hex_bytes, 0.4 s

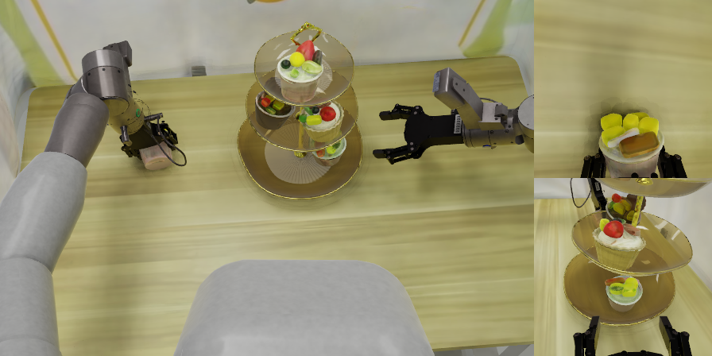R 202 939 664, -87 44 23, 21 -8 97, 70. L -206 1019 688, 17 96 22, 96 -21 19, 53. Camera 1047, 0 85 52, 100 0 0

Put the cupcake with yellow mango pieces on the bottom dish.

80080080080080080000183E84B69B8028187FDD1F
